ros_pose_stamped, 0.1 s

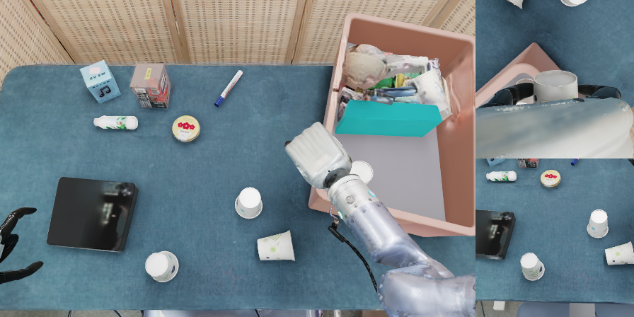R 459 -162 250, 14 -14 -98, 80 60 2, 50, tips 0 91 124, -11 134 143, -21 77 98, -34 85 78, -49 82 69. L 311 366 218, 46 -40 -79, 87 2 50, 96, tips -11 70 140, -2 153 141, 12 80 93, 28 85 80, 45 83 72. Camera 236 -16 855, 36 0 -93, 1 -100 1
right_pose: {position: {x: 0.4593, y: -0.1616, z: 0.2499}, orientation: {x: 0.444, y: 0.890, z: -0.034, w: 0.094}}
right_gripper: {position: 0.0499}
right_thumb: {thumb_x: 0.0000, thumb_y: 0.0912, thumb_z: 0.1237}
right_index: {index_x: -0.0106, index_y: 0.1338, index_z: 0.1429}
right_middle: {middle_x: -0.0209, middle_y: 0.0775, middle_z: 0.0984}
right_ring: {ring_x: -0.0338, ring_y: 0.0849, ring_z: 0.0782}
right_little: {little_x: -0.0495, little_y: 0.0821, little_z: 0.0685}
left_pose: {position: {x: 0.3111, y: 0.3659, z: 0.2178}, orientation: {x: 0.699, y: 0.638, z: 0.038, w: 0.321}}
left_gripper: {position: 0.0960}
left_thumb: {thumb_x: -0.0110, thumb_y: 0.0700, thumb_z: 0.1401}
left_index: {index_x: -0.0016, index_y: 0.1534, index_z: 0.1405}
left_middle: {middle_x: 0.0122, middle_y: 0.0804, middle_z: 0.0931}
left_ring: {ring_x: 0.0278, ring_y: 0.0854, ring_z: 0.0799}
left_little: {little_x: 0.0446, little_y: 0.0832, little_z: 0.0717}

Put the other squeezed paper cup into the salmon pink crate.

right_pose: {position: {x: 0.4566, y: -0.2340, z: 0.2634}, orientation: {x: 0.475, y: 0.874, z: -0.042, w: 0.097}}
right_gripper: {position: 0.0451}
right_thumb: {thumb_x: 0.0000, thumb_y: 0.0911, thumb_z: 0.1237}
right_index: {index_x: -0.0106, index_y: 0.1339, index_z: 0.1429}
